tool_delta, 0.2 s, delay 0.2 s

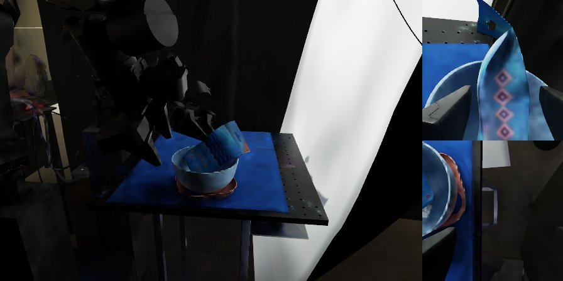R -81 178 432, 35 92 18, -10 23 -97, 69. L -4 236 614, 68 45 -58, -46 -36 -81, 48. Camera 354, 0 37 93, 100 0 0

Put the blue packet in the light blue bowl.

R500500500 L499499477500499500510
